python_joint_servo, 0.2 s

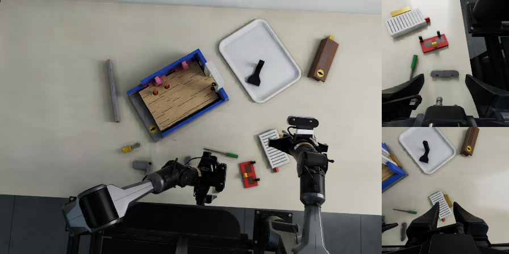R joints -5 74 -46 1 46 -4, 281 -320 156, 40 -1 -92, -3 -100 0, 34. L joints -62 110 -60 -48 25 72, 139 -102 46, -4 -52 -85, -100 7 1, 97. Camera 127 -26 1315, 14 1 -99, 7 -100 0
right.servo_j([-0.079, 1.289, -0.812, 0.026, 0.802, -0.069])
right.gripper.move(0.034)
left.servo_j([-1.082, 1.927, -1.040, -0.844, 0.431, 1.258])
left.gripper.move(0.097)

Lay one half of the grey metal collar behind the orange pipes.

right.servo_j([-0.079, 1.289, -0.812, 0.028, 0.802, -0.070])
left.servo_j([-1.095, 1.967, -1.033, -0.925, 0.385, 1.323])
left.gripper.move(0.098)
